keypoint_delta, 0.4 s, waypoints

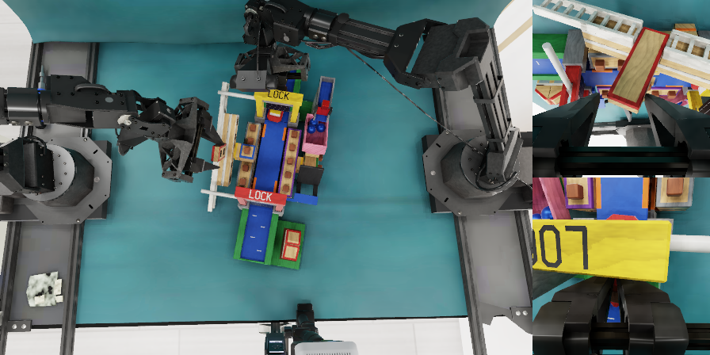R 27 705 340, 20 91 -35, -95 28 17, 0. L -105 646 184, 51 86 -9, 17 0 99, 43. Camera 800, 0 98 21, 100 0 0

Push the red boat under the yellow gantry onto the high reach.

R504498521504505516504505516 L500500500501500504499500496
